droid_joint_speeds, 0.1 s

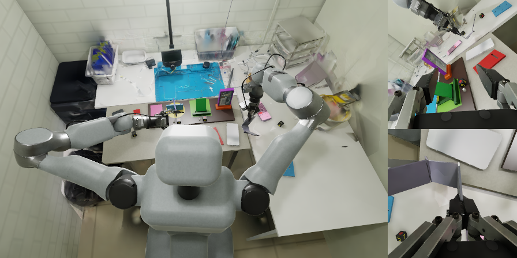R joints -117 -59 57 73 47 7 -77, 486 -308 98, -23 -3 -97, 91 36 -22, 3. L joints 117 21 -59 -118 -40 -29 10, 417 55 192, 32 -91 -28, -80 -10 -60, 57. Camera -187 -14 1140, 50 1 -87, 4 -100 1

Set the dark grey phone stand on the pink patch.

[-0.16, -0.01, 0.23, -0.16, 0.78, -0.72, -0.08, 1.00, 1.22, 0.12, -0.25, -0.17, 1.61, 0.15, -2.19, 0.43]
